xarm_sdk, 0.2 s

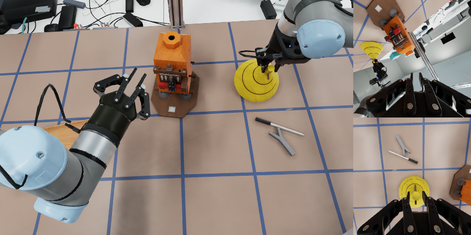R 624 -308 169, 0 0 -100, 1 100 0, 39. L 480 87 364, 92 -37 -11, 37 78 49, 21. Camera 166 -19 798, 42 4 -91, -3 -100 -5
right.set_servo_cartesian([624.0, -308.1, 169.3, 179.9, 0.0, 179.2])
right.set_gripper_position(379)
left.set_servo_cartesian([479.8, 87.3, 364.1, 102.8, 59.5, 79.3])
left.set_gripper_position(208)

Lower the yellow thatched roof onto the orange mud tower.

right.set_servo_cartesian([624.2, -308.1, 169.2, 179.5, -0.3, 179.2])
right.set_gripper_position(0)
left.set_servo_cartesian([479.7, 87.1, 364.0, 102.9, 59.5, 79.3])
left.set_gripper_position(206)
